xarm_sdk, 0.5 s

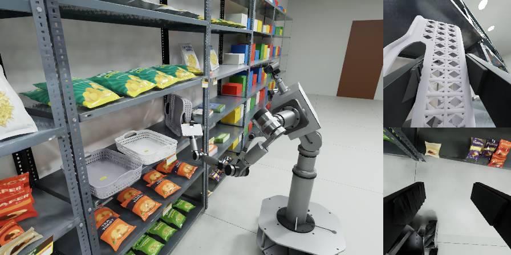R 525 -426 -423, 32 -3 -95, 0 -100 3, 72. L 797 119 160, 43 -56 71, -71 -70 -12, 49. Base. Head 26 32. Camera 203 1488 615, 36 -87 -34, -92 -38 0
right.set_servo_cartesian([524.9, -425.9, -423.4, 178.3, -19.0, 0.4])
right.set_gripper_position(850)
left.set_servo_cartesian([797.2, 118.6, 160.3, -9.9, -43.8, 141.5])
left.set_gripper_position(575)
base.move(0.0, 0.0, 0.0)
head.move(25.7, 32.3)

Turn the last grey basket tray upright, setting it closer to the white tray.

right.set_servo_cartesian([524.8, -426.0, -423.5, 178.3, -19.0, 0.3])
left.set_servo_cartesian([787.0, 112.7, 147.0, -34.8, -39.1, 165.2])
left.set_gripper_position(62)
base.move(-0.1, 0.0, 0.0)
